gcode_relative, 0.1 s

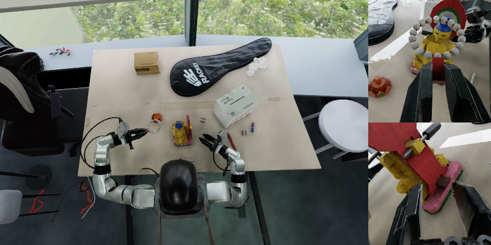R 259 -118 81, 64 76 -15, 58 -59 -56, 33. L 270 149 191, 32 -92 -23, -92 -36 17, 11. Camera 3 -15 1039, 33 -2 -94, -6 -100 0

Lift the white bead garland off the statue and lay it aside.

T1 G91 G1 X1.7 Y1.4 Z2.2 A2.5 B1.4 C-0.5 S32.5
T2 G91 G1 X-5.5 Y10.8 Z-8.0 A-0.3 B0.5 C2.0 S0.0
